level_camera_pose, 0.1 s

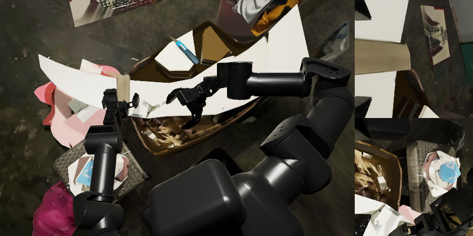R -22 1001 220, -61 70 -36, -51 -1 86, 82. L -246 1113 367, 1 63 78, 100 -4 2, 82. Camera 1142, 0 98 22, 100 0 0
R494750305439570464449499586082 L438778342501563578600496502082

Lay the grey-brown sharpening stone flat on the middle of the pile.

R494750305439571464449499586082 L438780341501563577600497502082
